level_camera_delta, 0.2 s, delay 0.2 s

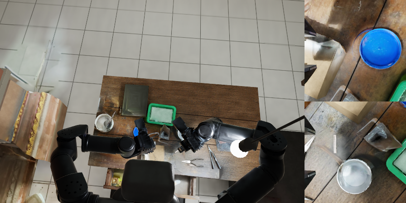R 188 1236 225, -1 100 1, 84 0 54, 60. L -16 1283 214, 2 100 -6, 95 0 32, 48. Camera 1348, 1 93 36, 100 -1 0

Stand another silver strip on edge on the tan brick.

R500500500500500500501 L501511500494493497495
